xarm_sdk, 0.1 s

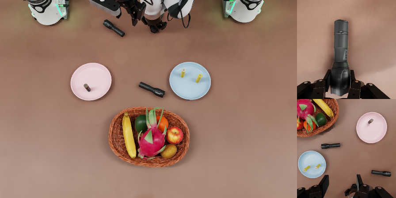R 365 -47 434, -1 0 -100, -50 -87 1, 57. L 96 50 15, -21 9 -97, 36 93 0, 38. Camera 856 33 1050, -33 -2 -94, 0 100 -2
right.set_servo_cartesian([364.6, -47.4, 434.2, 179.6, 0.5, -29.8])
right.set_gripper_position(547)
left.set_servo_cartesian([95.7, 50.3, 15.1, 179.7, -13.1, 158.7])
left.set_gripper_position(363)

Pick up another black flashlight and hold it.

right.set_servo_cartesian([364.6, -47.4, 433.0, 179.6, 0.5, -27.9])
right.set_gripper_position(553)
left.set_servo_cartesian([96.9, 49.6, 29.1, 180.3, -13.4, 158.6])
left.set_gripper_position(0)
